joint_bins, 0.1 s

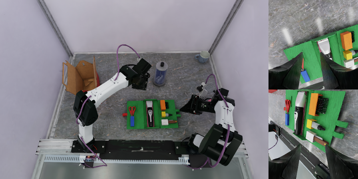R joints -28 69 43 -61 -55 -24, 191 -257 133, 40 72 -57, 15 -66 -73, 49. L joints -45 110 102 -54 -8 -30, 319 -12 165, 42 -24 -87, -27 -95 13, 34. Camera -153 -5 970, 50 4 -87, 2 -100 -4

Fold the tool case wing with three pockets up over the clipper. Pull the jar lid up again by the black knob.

123 132 122 130 130 123 148 127 126 124 141 127 134 124
